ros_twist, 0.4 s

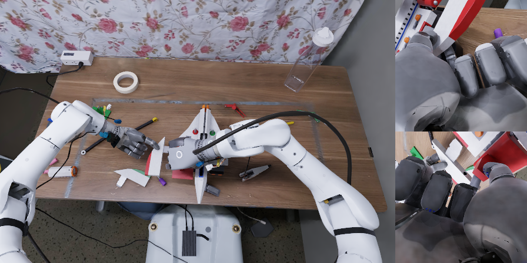R 383 54 198, 21 5 -98, -11 -99 -7, 8, tips -33 -158 228, -32 -174 230, -13 -144 135, 8 -147 132, 28 -154 129. L 455 143 153, -55 -84 -2, 3 0 -100, 11, tips -55 155 222, -56 175 223, -25 147 126, -5 154 128, 13 161 121. Camera 149 4 947, 43 0 -90, 2 -100 1

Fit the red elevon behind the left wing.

right_twist: {linear: {x: 0.007, y: -0.001, z: -0.014}, angular: {x: 0.00, y: 0.00, z: 0.00}}
right_gripper: {position: 0.000}
right_thumb: {thumb_x: 0.000, thumb_y: 0.000, thumb_z: 0.000}
right_index: {index_x: 0.000, index_y: 0.000, index_z: 0.000}
right_middle: {middle_x: 0.000, middle_y: 0.000, middle_z: 0.000}
right_ring: {ring_x: 0.000, ring_y: 0.000, ring_z: 0.000}
right_little: {little_x: 0.000, little_y: 0.000, little_z: 0.000}
left_twist: {linear: {x: 0.000, y: 0.000, z: 0.000}, angular: {x: 0.00, y: 0.00, z: 0.00}}
left_gripper: {position: 0.000}
left_thumb: {thumb_x: 0.000, thumb_y: 0.000, thumb_z: 0.000}
left_index: {index_x: 0.000, index_y: 0.000, index_z: 0.000}
left_middle: {middle_x: 0.000, middle_y: 0.000, middle_z: 0.000}
left_ring: {ring_x: 0.000, ring_y: 0.000, ring_z: 0.000}
left_little: {little_x: 0.000, little_y: 0.000, little_z: 0.000}
